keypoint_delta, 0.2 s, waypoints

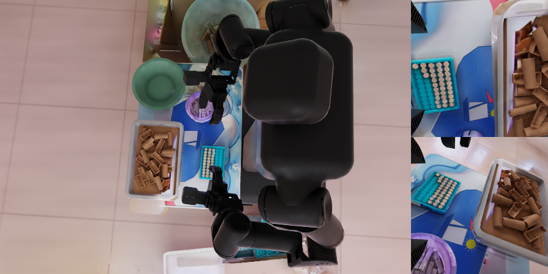R 6 1244 276, -24 71 -66, -34 58 74, 94. L 14 1291 60, -21 90 39, 20 -35 92, 94. Camera 1397, 0 99 17, 100 0 0

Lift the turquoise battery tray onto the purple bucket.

R505505473505510504519511510 L496507500509498503516504504
